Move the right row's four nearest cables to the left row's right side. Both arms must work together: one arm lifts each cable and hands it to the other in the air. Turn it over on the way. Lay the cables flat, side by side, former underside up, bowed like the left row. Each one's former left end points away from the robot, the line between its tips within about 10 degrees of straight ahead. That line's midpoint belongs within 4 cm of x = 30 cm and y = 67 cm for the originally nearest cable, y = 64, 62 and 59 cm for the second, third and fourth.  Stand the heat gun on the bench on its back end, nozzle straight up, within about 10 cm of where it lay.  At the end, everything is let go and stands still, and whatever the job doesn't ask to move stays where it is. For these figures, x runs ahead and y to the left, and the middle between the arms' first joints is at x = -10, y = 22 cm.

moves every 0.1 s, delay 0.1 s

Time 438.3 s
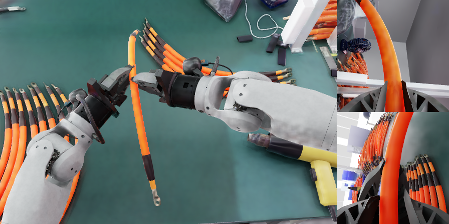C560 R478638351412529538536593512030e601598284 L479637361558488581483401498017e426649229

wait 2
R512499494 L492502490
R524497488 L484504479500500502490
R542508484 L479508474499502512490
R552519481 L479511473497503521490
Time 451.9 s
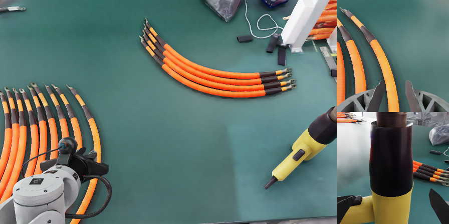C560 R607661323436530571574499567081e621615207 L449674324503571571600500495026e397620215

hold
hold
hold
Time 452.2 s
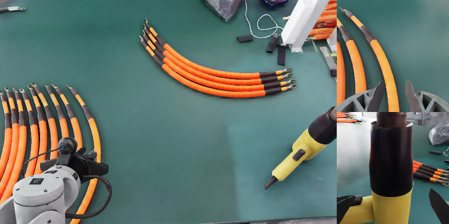C560 R607661323436530571574499567081e621615207 L449674324503571571600500495026e397620215

done
